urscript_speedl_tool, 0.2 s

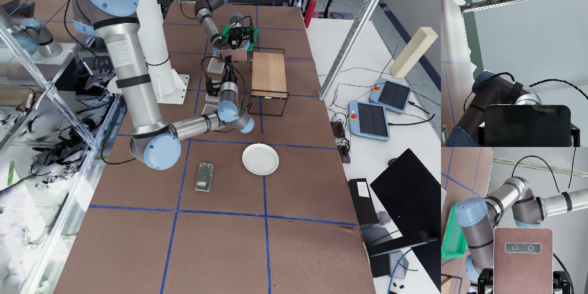R 53 644 900, 7 0 100, -17 -99 1, 88. L 73 645 976, -7 4 -100, -17 -99 -3, 68. Camera 991, 1 83 56, 100 -1 0

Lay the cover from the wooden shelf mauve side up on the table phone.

speedl(in_tool([0.000, 0.000, 0.000, 0.00, 0.00, 0.00]), a=5) # right
rq_move(0) # right
speedl(in_tool([0.001, -0.001, -0.002, 0.00, 0.00, 0.00]), a=5) # left
rq_move(107) # left
